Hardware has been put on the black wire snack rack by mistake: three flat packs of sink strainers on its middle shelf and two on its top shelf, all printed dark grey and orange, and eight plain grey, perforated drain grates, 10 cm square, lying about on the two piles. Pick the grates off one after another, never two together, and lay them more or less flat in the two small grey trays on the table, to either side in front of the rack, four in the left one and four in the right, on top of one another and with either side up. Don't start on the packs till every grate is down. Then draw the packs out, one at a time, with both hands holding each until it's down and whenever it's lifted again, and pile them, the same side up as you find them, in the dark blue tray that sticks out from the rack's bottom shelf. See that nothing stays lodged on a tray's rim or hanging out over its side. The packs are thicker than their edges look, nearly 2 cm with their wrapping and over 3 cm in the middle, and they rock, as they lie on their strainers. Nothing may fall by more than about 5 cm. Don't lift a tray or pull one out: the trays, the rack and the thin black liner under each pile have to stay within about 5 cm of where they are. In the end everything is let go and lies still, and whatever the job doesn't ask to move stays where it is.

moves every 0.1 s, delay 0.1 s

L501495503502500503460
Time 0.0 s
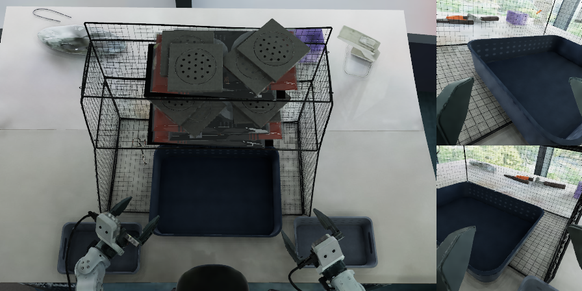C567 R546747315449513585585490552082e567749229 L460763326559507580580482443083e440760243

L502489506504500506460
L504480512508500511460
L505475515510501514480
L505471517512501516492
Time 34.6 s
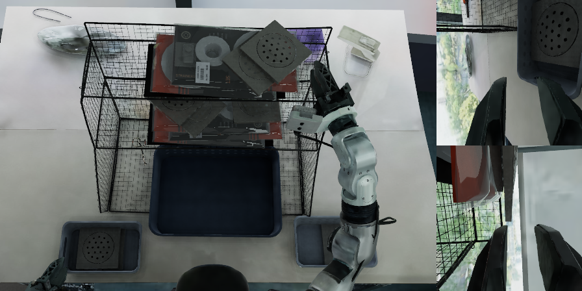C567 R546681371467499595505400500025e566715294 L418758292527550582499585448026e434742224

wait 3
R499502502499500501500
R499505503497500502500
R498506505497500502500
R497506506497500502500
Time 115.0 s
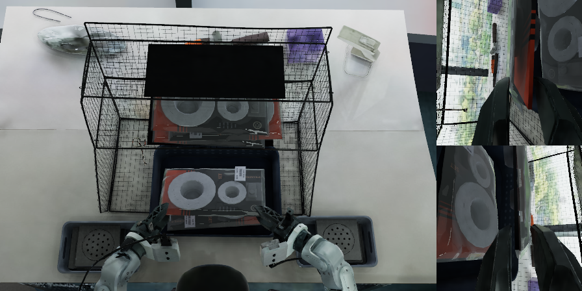C567 R524755322426531560495409541018e572753252 L474758324551530580507592461020e438759244

R502511500 L505515497497501501490
R501511500498500500490 L504515497497501501490
R501510500 L504514497497501500490
R501510500 L504514497497501500490
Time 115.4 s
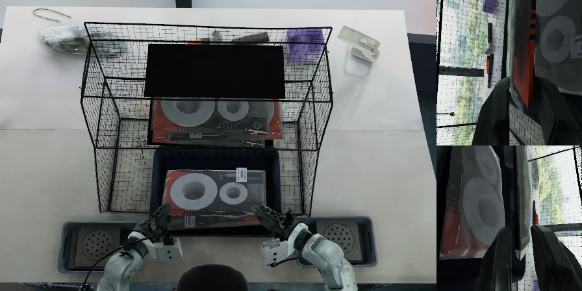C567 R524758322426532559495410542018e572753252 L475761325551531580507591460020e439759244

R501510500 L504513497497501501490
R500509499 L503512496497501501490
R500509499 L503512496
R500510499 L503514496
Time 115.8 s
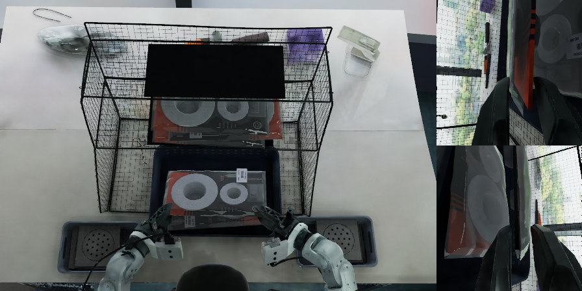C567 R524760323426532559495410543018e571753252 L475763326551531580507591460020e439760244

R500508499 L503512496
R499505498 L503509495
R499503498 L502507495
R499503498 L502507495
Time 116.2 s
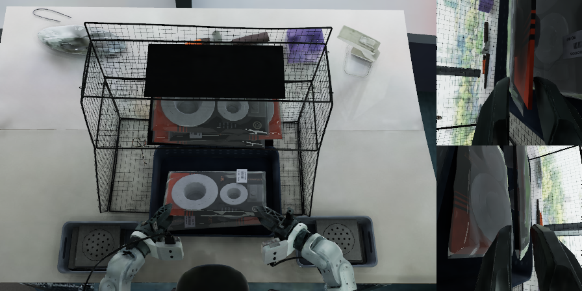C567 R524761323426532559495410543018e571753252 L475765326551531580507591460020e439760244

R499503498 L502507495
R499503498 L503507495
R500503498 L503506495
L503504496
L502502497
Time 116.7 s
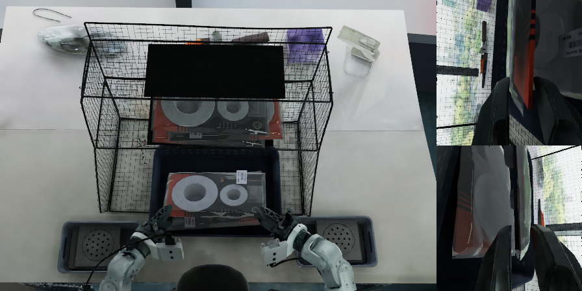C567 R524762322426533559495410544018e571753252 L475766325551533580507591459020e440760244

L502501498
L502501498
L502501498
L502501498
L501500499
L501500499
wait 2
R501498500493500497522 L500500498493501501521
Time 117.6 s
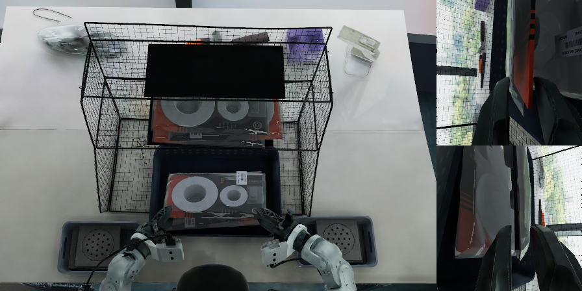C567 R524762322426533559494410543018e571753252 L475766325551533579507590458020e439760244

R502498499487500494522 L499499497486501502521
R506497494484499493517 L493495495485499501516
R512499490485501494500 L484494494487495501500
R517493488491501497500 L481489491494495501500
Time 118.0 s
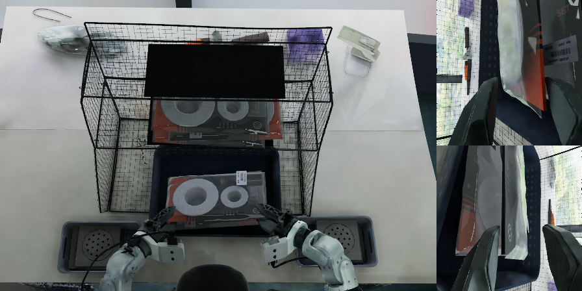C567 R525760321428544553489417554039e574750253 L476765321554546570502583444040e438759245

R520490488497501499500 L480486490499496500500
R517484491504499501500 L483480493506497499500
R512479493509498503500 L486475498512499497500
R507480498511498504500 L490475504515499497500
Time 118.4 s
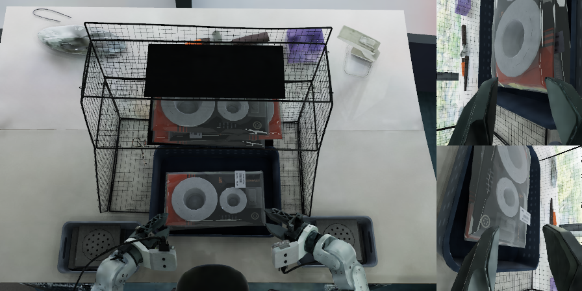C567 R530754317426540553491415551039e576748251 L473760317555543571503585447040e436756242

R504483501511498504500 L493478507514499497500
R503479505508500502500 L492474512511498498500
R503472509506502500500 L491469516507498499500
R504462516509504501500 L485460526510501501500
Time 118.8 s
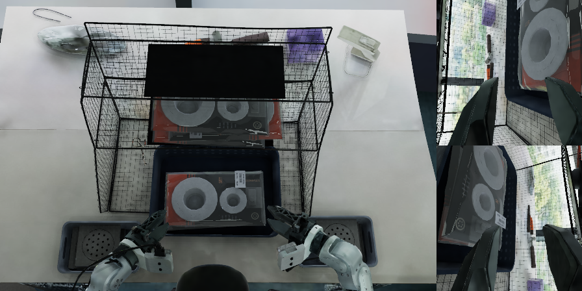C567 R529747318423529556495409540039e576748251 L473752318558532575502591459040e436756242

R506457523512506502500 L480457533513503501500
R508455528515508502500 L476454538514504501500
R508455530516510502500 L476452539514504500500
R508462531516510501500 L477451537514503500500
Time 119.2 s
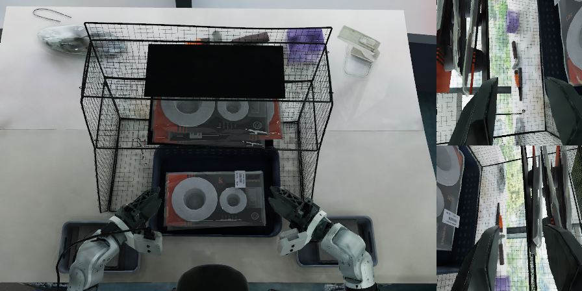C567 R529727327424511565502402519039e576747260 L470733329565520573494597478040e430750257

R509467532515511500500 L479453536513502499500
R507481527510509499500 L482459532512501499500
R505490521505507499500 L483466528509500498500
R504497516502506499500 L485474522507499498500
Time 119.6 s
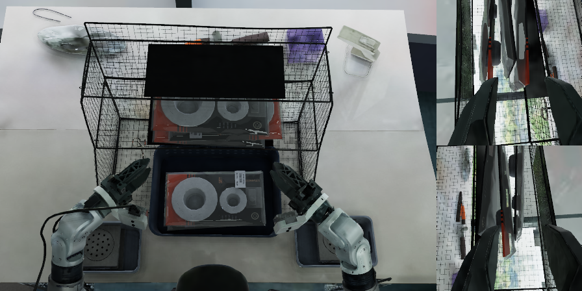C567 R529716335430497571505400502039e575746268 L466719339570511570490599495040e428743270

R503499514501505499500 L489478520505499498500
R502501512500504498500 L492481518504498498500
R502502510499503498500 L492483517503497498500
R504503508498503498500 L491488513502496498500
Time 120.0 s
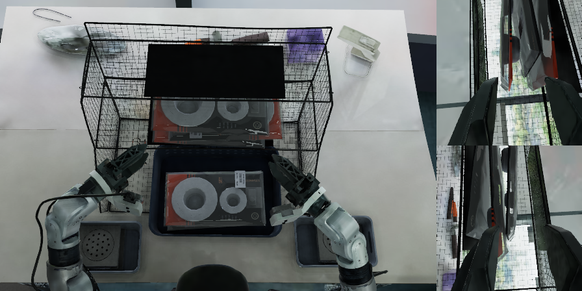C567 R528715338431495572506400499039e574746270 L466714343572508569489599500040e429739276

R503503508498503499500 L493490512501496497500
R502502509498503499500 L495490512501496497500
R502502508499503498500 L495489511502497497500
R502503509498503498500 L494490511502496497500
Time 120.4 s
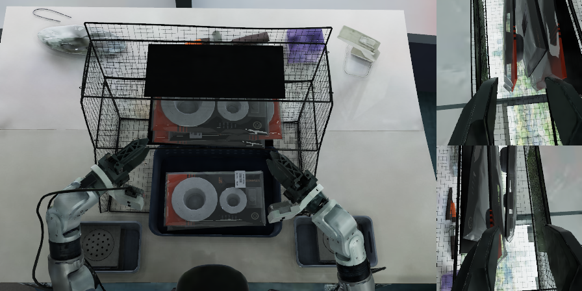C567 R527715339431495572506400498039e573746272 L467713346573508568489599501040e430738278

R502503509498503498500 L495491511501496497500
R503503508498502499500 L495491510501496497500
R504504506498503498500 L495491510501496496500
R504504505499502498500 L495491510501496496500
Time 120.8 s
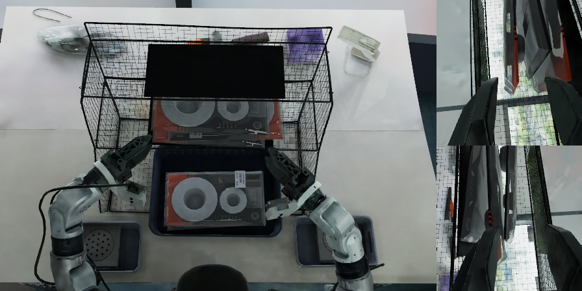C567 R526715341432495573506400499039e573745273 L468713347573508568489599501040e431737280

R504502504499502498500 L494490509501496497500
R504502504499502498500 L493490508501496497500
R504502503498502498500 L492490506501496497500
R504503503499502498500 L491490506501496496500
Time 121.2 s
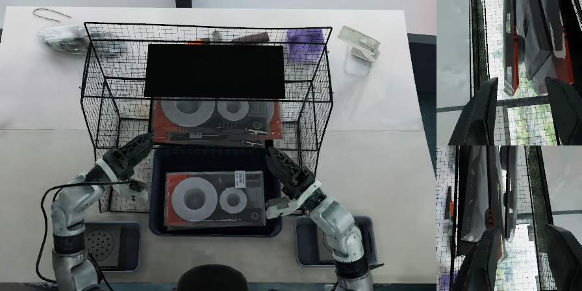C567 R526715341432496573505400499039e573745273 L469713348573508568489599501040e431737281

R503501502 L491490506501496496500
R502500501 L491490506501496497500
L493491504502496497500
L495494502501497498500
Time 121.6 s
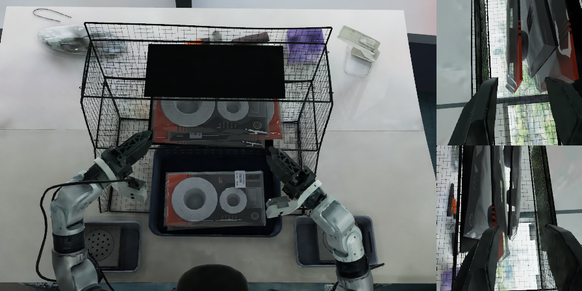C567 R527716341433497574504400500039e573745273 L468712349572506569491600501040e431737281

L497496501
hold
hold
hold
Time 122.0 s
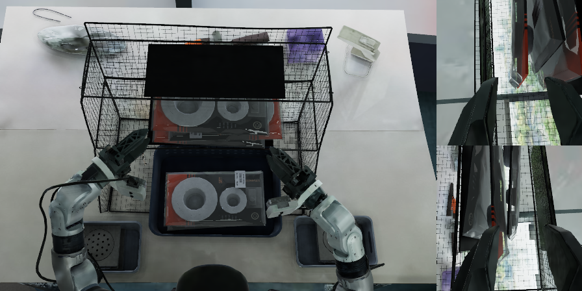C567 R527715341433497574504400499039e573745273 L467711349570505571492600501040e431737281

hold
L503500503
L507501506
L509503509
L510504510
L510504510
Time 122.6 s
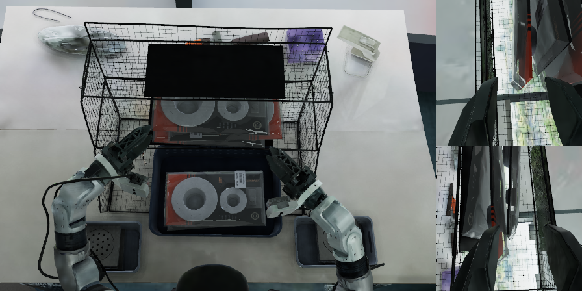C567 R527715341433497574504400499039e573745273 L469710352570504571492600502040e433736283

L511504510
L511504510
L511503509
L510503508
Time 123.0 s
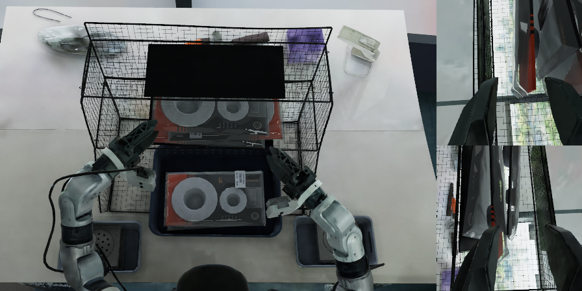C567 R527715341433497574504400499039e573745273 L472711355570504571492600502040e435736286

L509503508
L506504505500501501460
L504505503500501501460
L503503500500501501476
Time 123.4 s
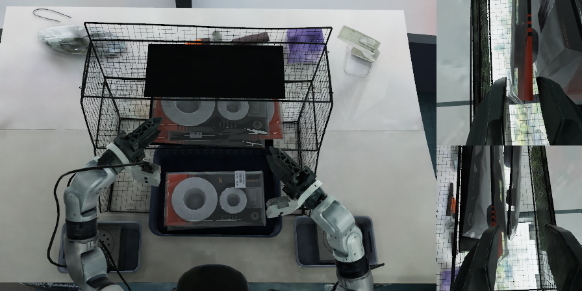C567 R527715341433497574504400499039e573745273 L473712357570505571491600501021e436735287

L503501500500501500480
L503502499500505499481
L503503499500509498481
R497500504 L504503498499512497490
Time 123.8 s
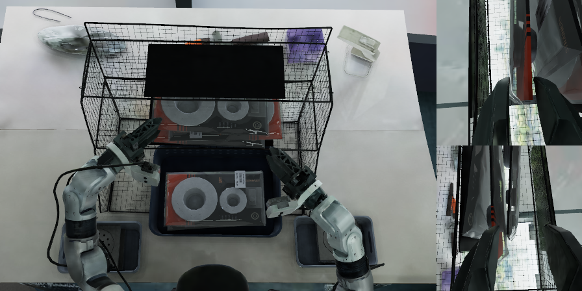C567 R527715341433497574504400499039e573745274 L473712357573505569492600502020e436734288

R494501508 L504504498498513496490
R491501511 L504504498499509497490
R491501511 L504503498499505498490
R493501508 L504502498
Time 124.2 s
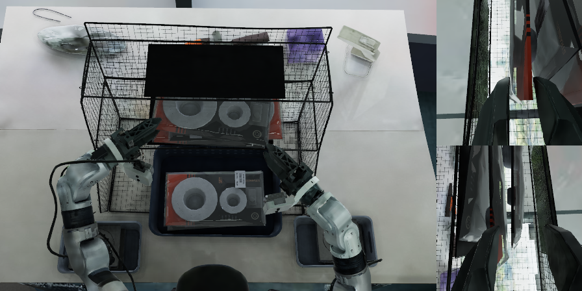C567 R525715344433497574504400499039e572745276 L473713357579503562495600501020e438731290

R494501507 L505501498
R494500507 L505501499
R494499507 L505501499
R494499507 L504501499
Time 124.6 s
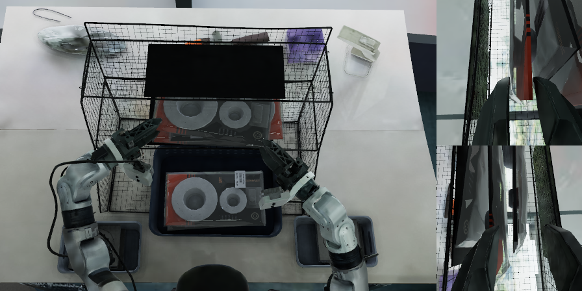C567 R523715346433497574504400500039e571745278 L473713357579503561496600501020e438731290

R493499507 L502501499
R494499505
R496499502500500501460
R498499501500500501460
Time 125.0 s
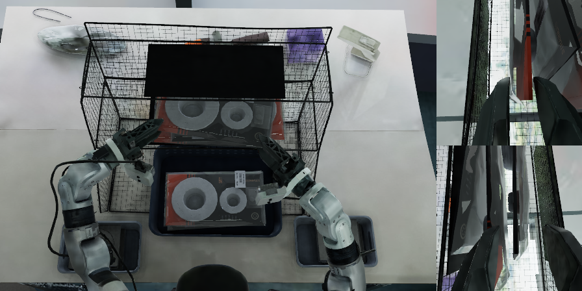C567 R522716348433497574504400500024e570744280 L474713357580503560496600501020e438731291

R498498500500499501476
R497498500500499501482
R497498500500499501482
R498498500500499501482
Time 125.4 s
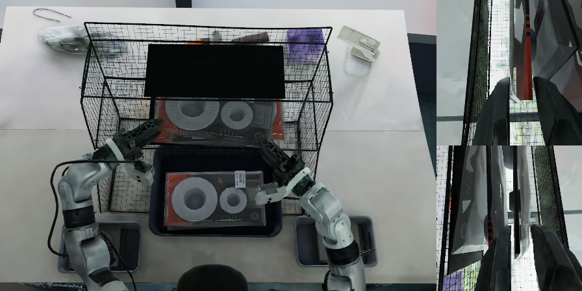C567 R522716348433498574504400500019e570744280 L474713357580503560496600501020e438731291

R498499499
R498499499
R498499499
R498498499
R499499499
R499499499
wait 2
R500495499 L500496499
R500490498 L501492498
R499488491 L500489491
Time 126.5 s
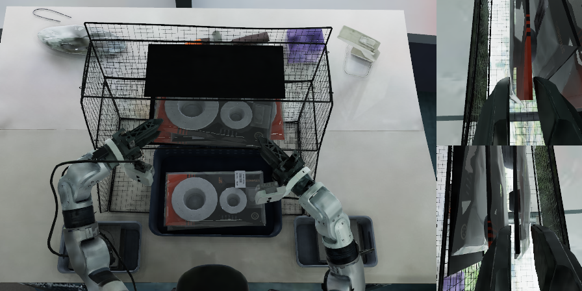C567 R522715348433498574505400502019e570744280 L474713357579503561496600500020e437732290

R499487483 L500487484
R500490475 L501490476
R501493471 L502493472
R501495468503500500490 L503495468502500500490
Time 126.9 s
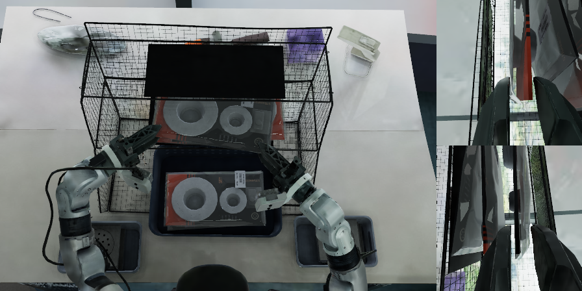C567 R522713341433499574505400503019e571745277 L474711350580504560496600500020e434734285

R502495466505500500490 L503494466503500501490
R503497464505499501490 L504495463504499501490
R504498463506499501490 L504496461505499501490
R504500463506498501490 L505498460505498501490
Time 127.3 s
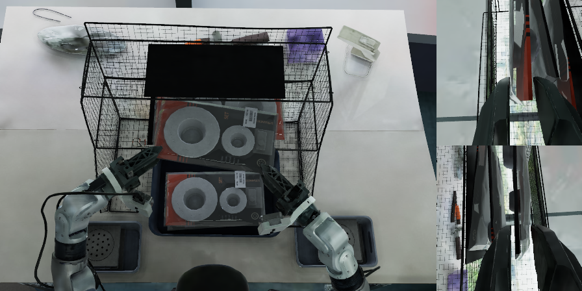C567 R523714329432496574506400501019e572749267 L475711337579503561495600502020e429739275

R504501463506498501490 L505498460505498501490
R505505464505498501490 L505502461504498501490
R505508464505498501490 L506506461504498501490
R506515469503498500490 L506515466502497500490
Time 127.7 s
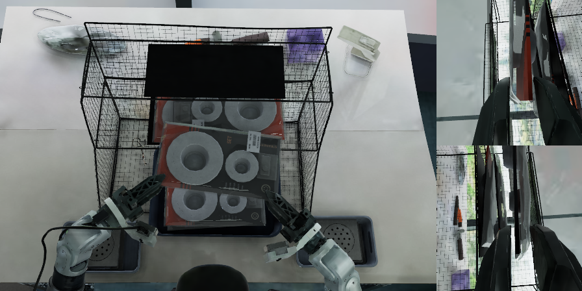C567 R525717318431493572507400498019e571753255 L477713325578502563494600504020e427744265

R505520473501497499490 L506521471500497500490
R504526483498497499490 L505529481497498500490
R503530490495497498490 L504534489495498500490
R501534499492497498490 L503539498492498500490
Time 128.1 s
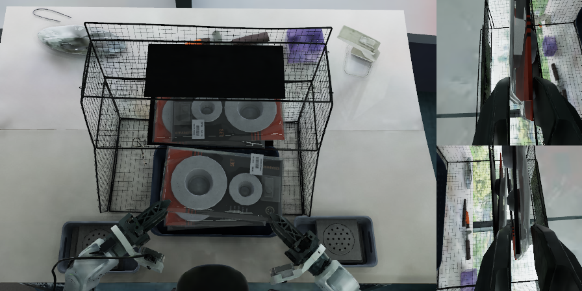C567 R528726310429495571507400499019e567755243 L479722315576502565496600502020e430752254

R500537505489497498490 L501542504490498500490
R498538510488497498490 L499543508489498501490
R496539511488497498490 L497544510488498500490
R495537512489497499490 L496541510489497501490
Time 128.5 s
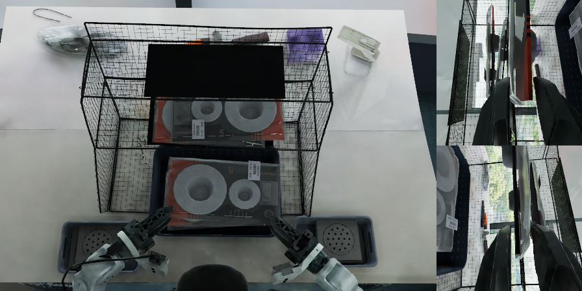C567 R528736313428503569505401509019e566756242 L479734317575507566497600492020e434756249

R494536512490497499490 L496539509490497501490
R494532510492497499490 L496535508492497501490
R494529509493497499490 L496532508493498501490
R495526507494497499490 L497529506494499501490
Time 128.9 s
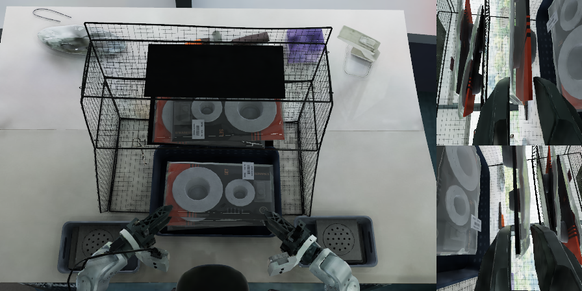C567 R526747318426511566503402520019e565757246 L477746320572513568499598482020e436758248

R495524505495498500490 L497526505495499501490
R495521503496498500490 L498523504496499501490
R496519502497498500490 L498521504496499501490
R496513500 L499515502497499501490
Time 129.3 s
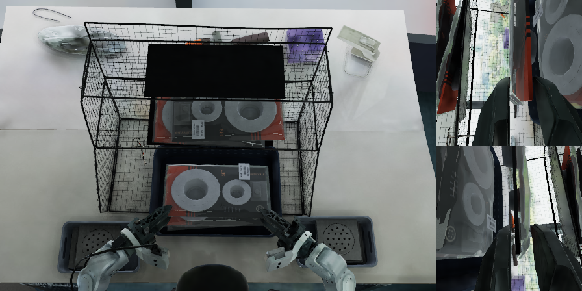C567 R525754320425514564503403524019e565758248 L476753322572516568499598478020e437759248

R497512499 L499514502
R497511499 L499513501
R497510499 L499512501
R497509499 L500511501
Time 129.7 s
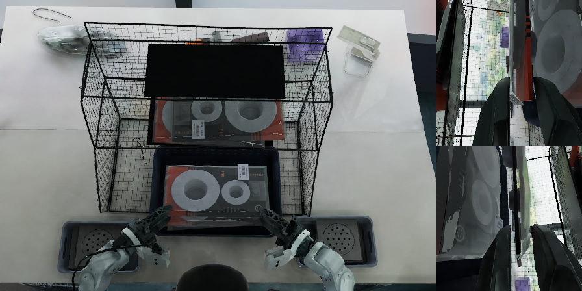C567 R525757321424514564503403525019e564759249 L476756323571517568499597477020e438759248

R497509499 L500512501
R497508498 L500511501
R497508498 L500511501
R497509498 L500511501
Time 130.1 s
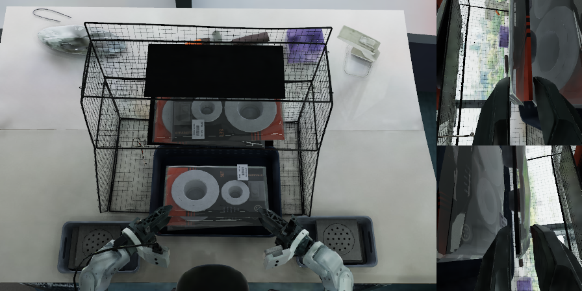C567 R525759322424514564503403525019e563759250 L476758323571517568499597477020e438759248

R497507498 L500510500
R497505497 L500507499
R497503497 L500505499
R497503497 L500505499
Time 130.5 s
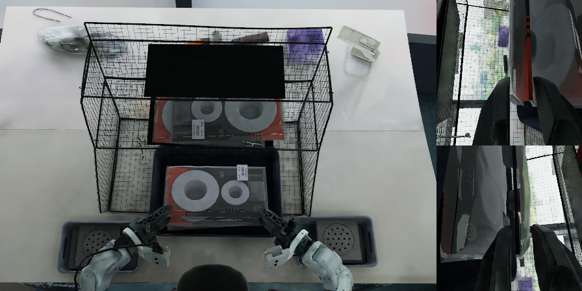C567 R525760322425514564503403525019e563760250 L476759324571517568499597477020e438760248

R497502497 L500505499
R497502497 L500505499
R498502497 L500504499
R498501497 L500503499
R498500497 L500503499
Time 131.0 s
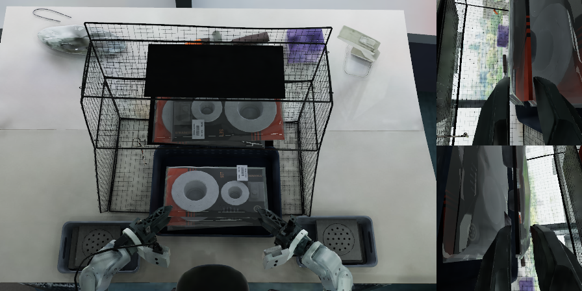C567 R525761322425515564503403525019e563760250 L476760324571517568499597477020e439760248

R498500498
R499499499
hold
hold
